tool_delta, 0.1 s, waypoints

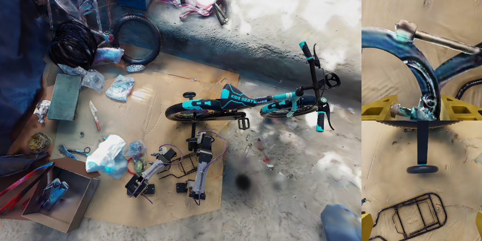R 214 1394 300, -4 89 45, 100 1 5, 93. L -18 1647 219, -3 99 15, 99 1 12, 34. Camera 1699, 6 95 31, 100 -7 0

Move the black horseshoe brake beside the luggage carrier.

R500500500 L487496510500505496466
